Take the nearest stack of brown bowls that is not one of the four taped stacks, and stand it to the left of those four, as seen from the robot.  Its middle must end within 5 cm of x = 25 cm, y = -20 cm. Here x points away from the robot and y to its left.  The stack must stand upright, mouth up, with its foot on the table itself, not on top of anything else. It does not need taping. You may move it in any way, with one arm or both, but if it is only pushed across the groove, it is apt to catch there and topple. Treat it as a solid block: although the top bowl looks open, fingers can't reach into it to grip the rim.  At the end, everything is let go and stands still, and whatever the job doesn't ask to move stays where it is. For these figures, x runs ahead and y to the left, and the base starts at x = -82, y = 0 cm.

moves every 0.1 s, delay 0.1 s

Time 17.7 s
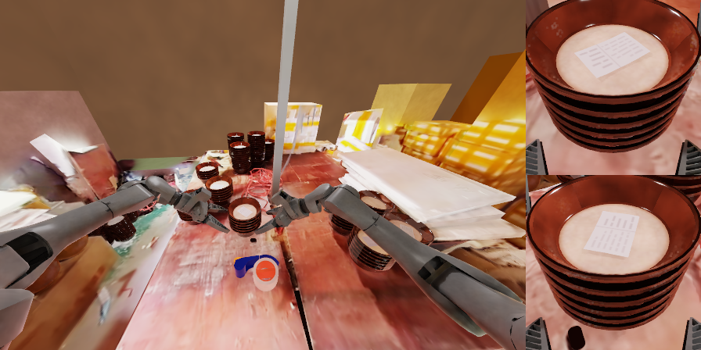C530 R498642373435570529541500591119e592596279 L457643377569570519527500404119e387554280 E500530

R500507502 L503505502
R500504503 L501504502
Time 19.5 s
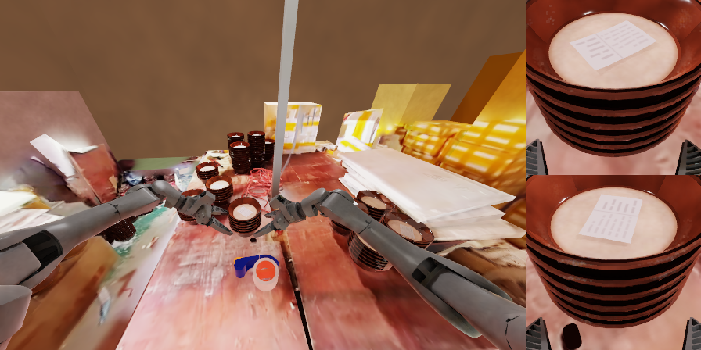C530 R496648374435570529541500591119e590597278 L460648378569570519527500404119e388555283 E500530

R500504501 L500503501e501496504
R500503501 L500502501e500495504
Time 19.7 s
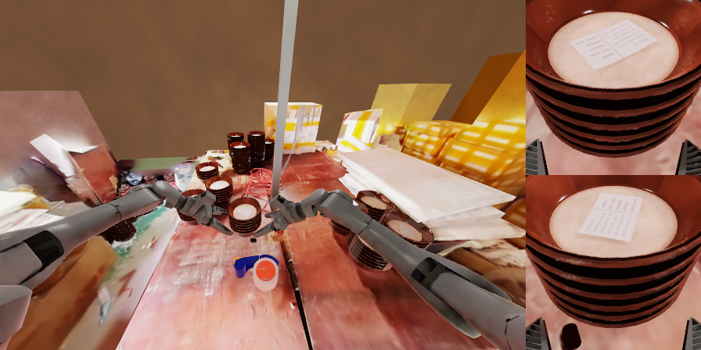C530 R496648375435570529541500591119e590597278 L461651377568571518526499403119e388555283 E500530

L498496505
L499497503
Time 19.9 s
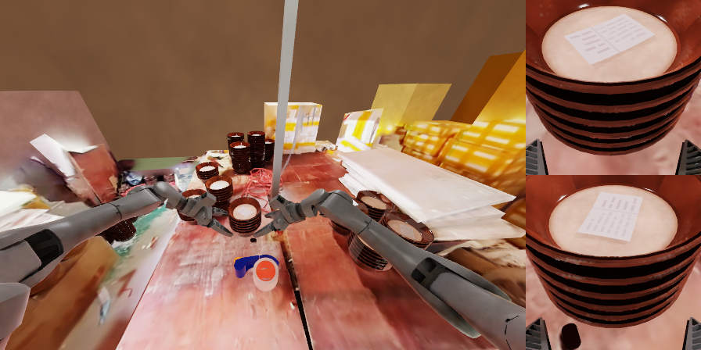C530 R496648375435570529541500591119e590597278 L460650378568571519526500404119e388555284 E500530

hold
hold
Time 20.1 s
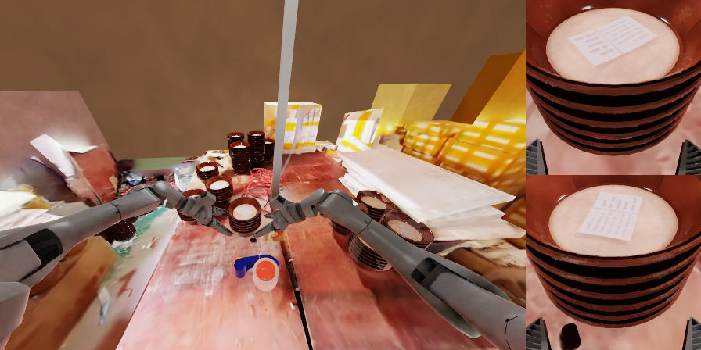C530 R496648375435570529541500591119e590597278 L460650378568571519527500404119e388554284 E500530

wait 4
R497504502 L504504501
R494509503 L508509502
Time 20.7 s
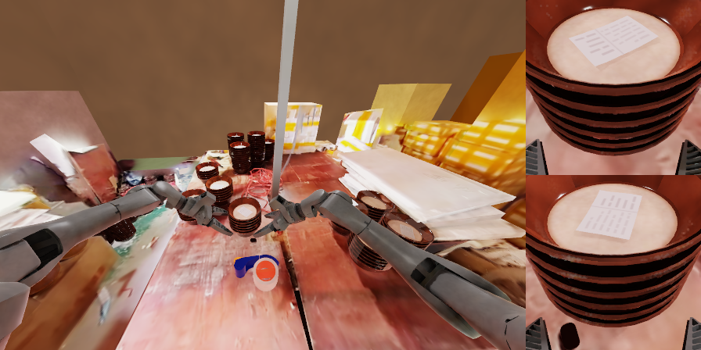C530 R496650375435570529541500591119e589598278 L460650378568571519527500404119e389555284 E500530

R493509503 L509510502
R491505505 L509509503
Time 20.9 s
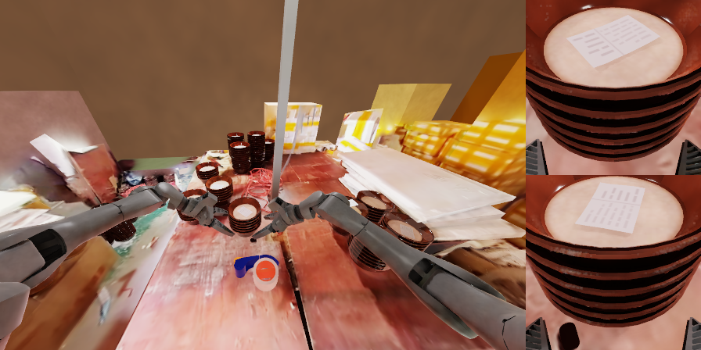C530 R494652375435570529541500591119e588598278 L463652378569570519527500404119e389556285 E500530

R489504507 L510508503
R489501507 L511505503
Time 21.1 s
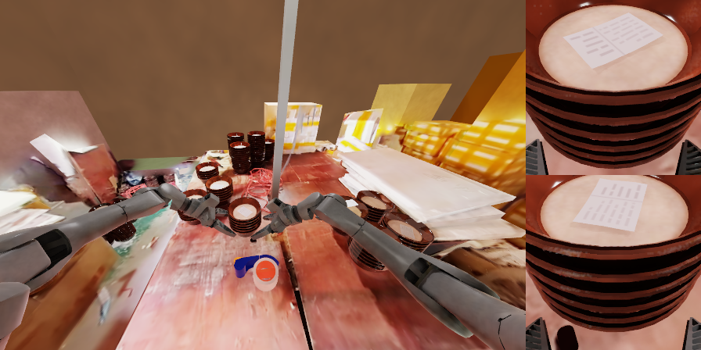C530 R492654376435571529541500591119e586598279 L465653379569570519526500404119e390557286 E500530

R490498507 L510503503
R492497506 L507502503
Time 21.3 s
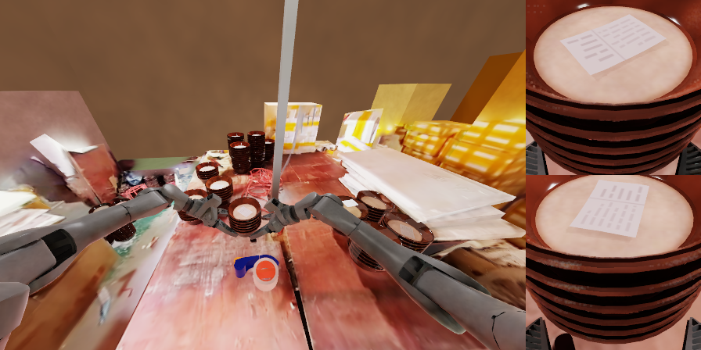C530 R490654377435570529541500591119e585598280 L466653380568570519527500404119e391557286 E500530

R493497504 L507501502
R495495503 L507498502
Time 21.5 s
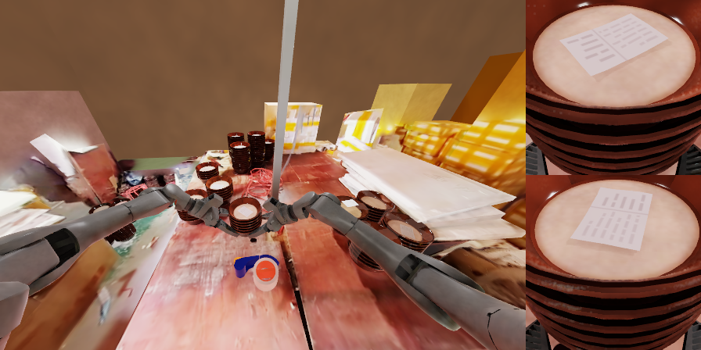C530 R489654378435570529541500591119e584598281 L467654380568571519527500404119e391558287 E500530

R495492502 L507495501
R494487501499501500500 L507489501500502500500
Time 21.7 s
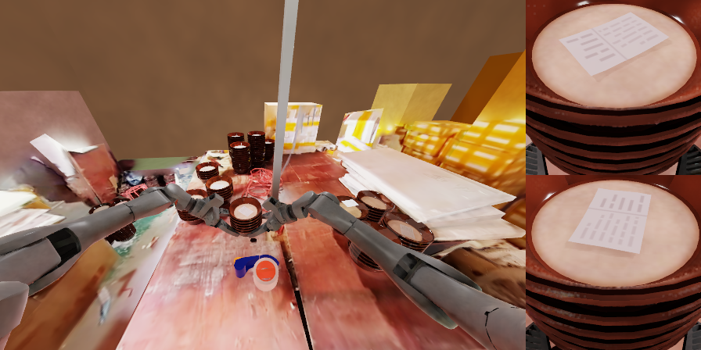C530 R489654378436571530541500591119e583598282 L467654380567571519528500404119e392557287 E500530

R492482501 L508485501500503500500
R490475498501504501500 L508479501500507499500
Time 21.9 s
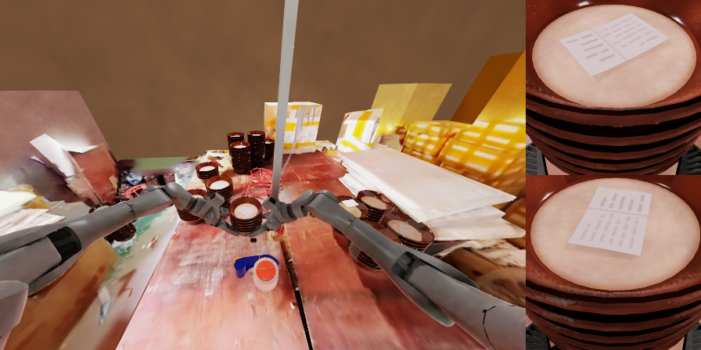C531 R490653378438573529543500590119e582598282 L467652380567572518527500404119e392557288 E500530

R490470496501508502500 L508476500501510498500
R489470494501510503500 L508474500501512498500
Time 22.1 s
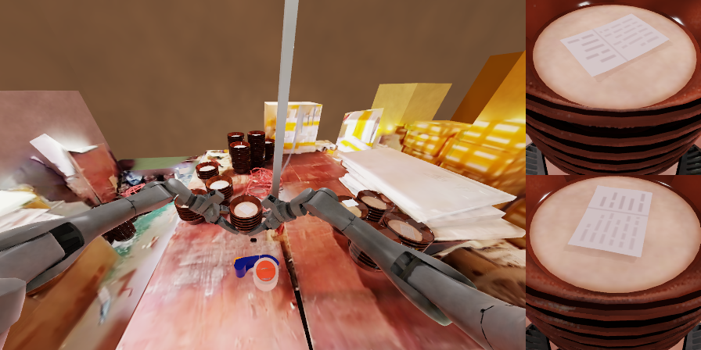C531 R489649378440573533548500588119e580599281 L467649381568572515521500402120e393555290 E500530

R489471493501510503500 L508475499500513499500
R490473494501509502500 L508477498500512499500
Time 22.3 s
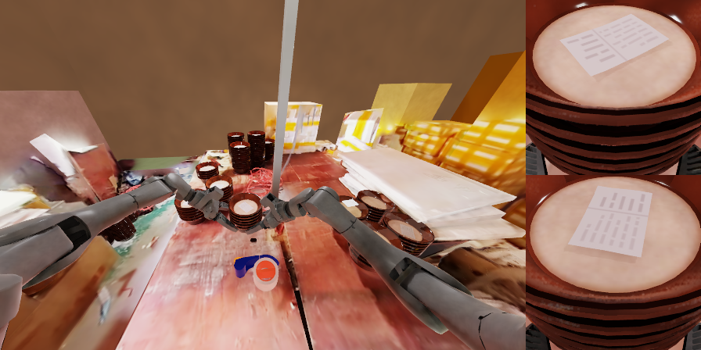C531 R489645376442573538555500584119e577601279 L467645381569572510514500401120e395554293 E500530

R490476495501508502500 L509479498501511498500
R491482497502504502500 L509486497501507498500e508490512
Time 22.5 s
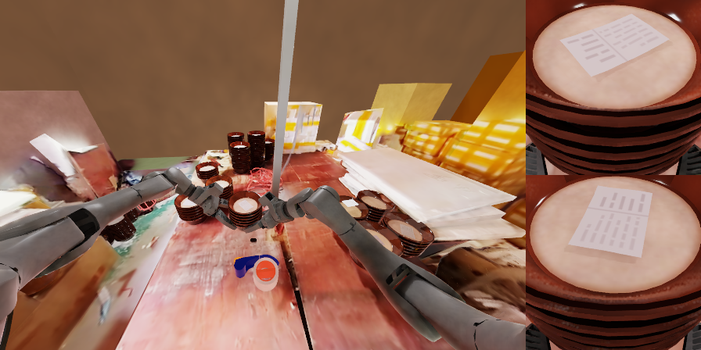C531 R488643375445573541560500580119e573603277 L467642381569572506508500400120e397553296 E500530

R492487499502500503500 L509491497500504498500e504491507
R492487502502499503500 L508491498500502498500
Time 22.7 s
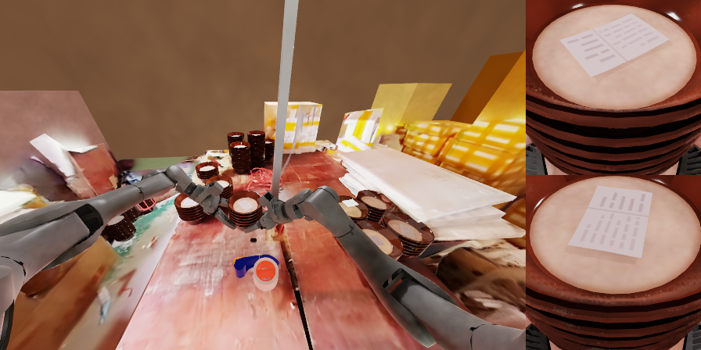C531 R488643374446573542561500579119e572604276 L467642381569572504506500400120e397551297 E500530

R492486503502499503500 L509491499501502498500
R492488501501499502500 L509493497
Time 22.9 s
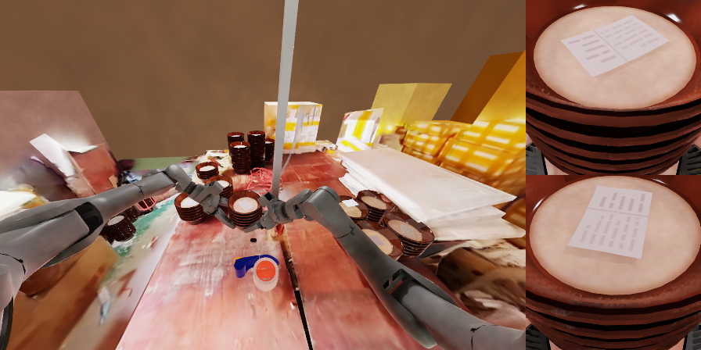C531 R488642375446573542561500579120e572604276 L467642381569572504506500400120e397551297 E500530

R492488501501499502500 L509494497
R492488501502499503500 L509494497
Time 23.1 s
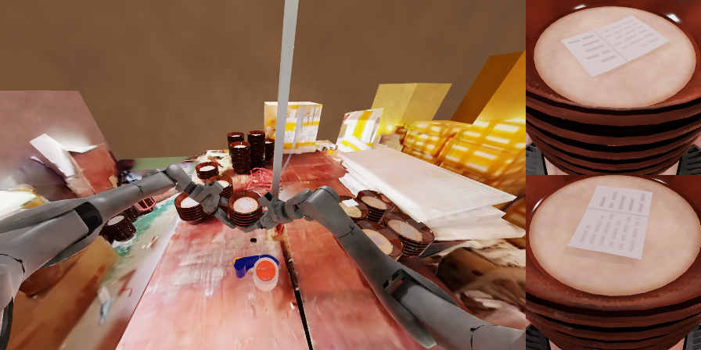C531 R488642374446573542562500579120e571604276 L467642381569572504506500400120e397551297 E500530

R492488502502498503500 L508494497
R492488502502498503500e502498503 L508494497
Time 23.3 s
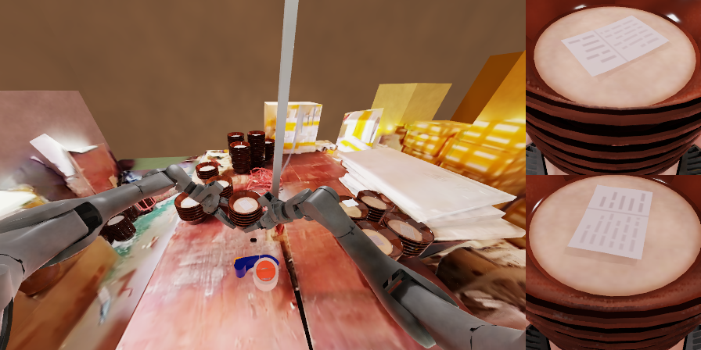C531 R488642374446573542562500579120e572604276 L467642381569572504506500400120e397551297 E500530

R492488502502498502500 L508494497
R492488502 L508494497
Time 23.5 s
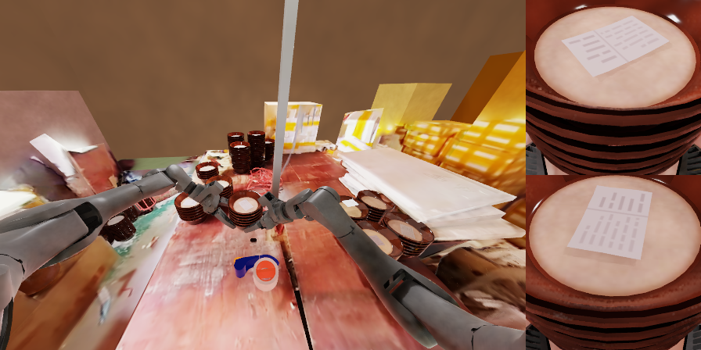C531 R488642374446573542561500579120e572604276 L467642381569572504506500400120e397551297 E500530

R492488502 L508494497
R492489501 L508494497
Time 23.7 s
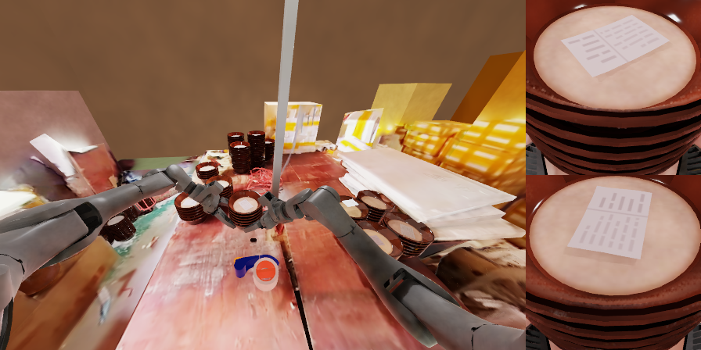C531 R488642375446573542561500579120e572603276 L467642381569572505506500400120e397551298 E500530

R492489501 L508494497 B502502494
R492489501 L508494496 B502503488
R492489501 L508495496 B502503483
R492489501 L508495497 B502504481
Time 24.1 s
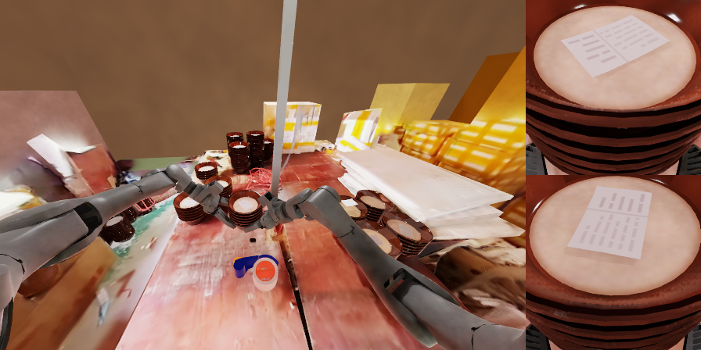C531 R488642375446573542561500579120e572603277 L467641381569572505506500400120e397551297 E500530

R492489501 L508494497 B502504480
R492489501 L508494496 B502504481
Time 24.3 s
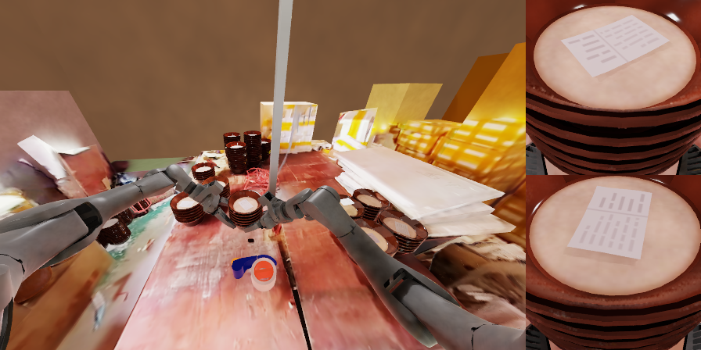C531 R488642375446573542561500579120e572603277 L467642381569572505506501400120e397551297 E500530

R492489501 L508494496 B502505481
R492489501 L508495496 B502505481
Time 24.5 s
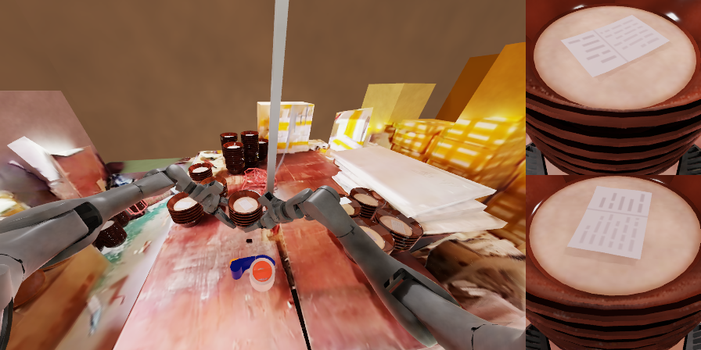C531 R488642375446573542561500579120e572603277 L467641381569572505506501400120e397551297 E500530

R492489501 L508495496 B501505481
R492489501 L508495496 B501505481
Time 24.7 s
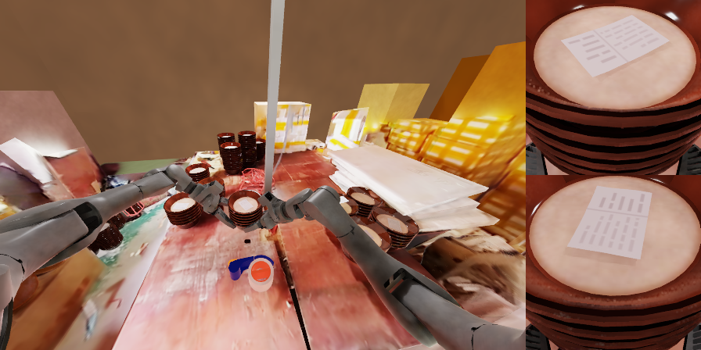C531 R488642375446573542561500579120e572603277 L467641381569572505506501400120e397551297 E500530

R492489501 L508495496 B501504480
R492489501 L508495496 B502504480
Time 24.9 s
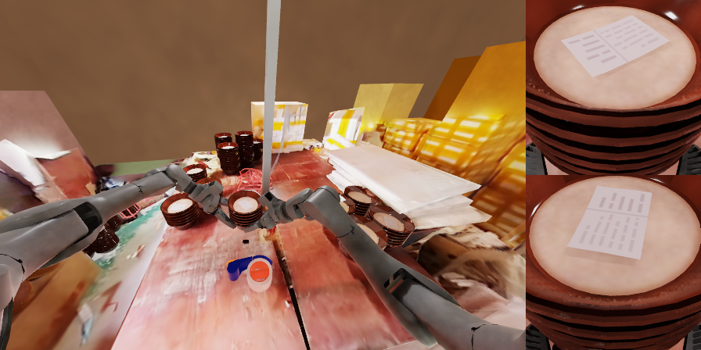C531 R488642375446573542561500579120e572603277 L467641381569572505506501400120e397551297 E500530

R492489501 L508495496 B502504480
R492489501 L508495496 B502505481
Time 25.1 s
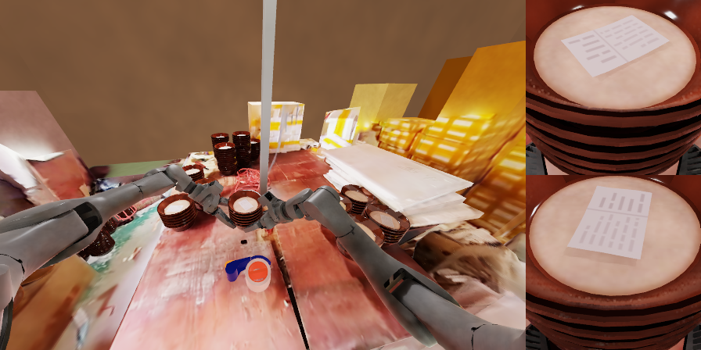C531 R488642375446573542561500579120e572603277 L467641381569572505506501400120e397551297 E500530

R492489501 L508495496 B502505481
R492489501 L508495496 B501505481
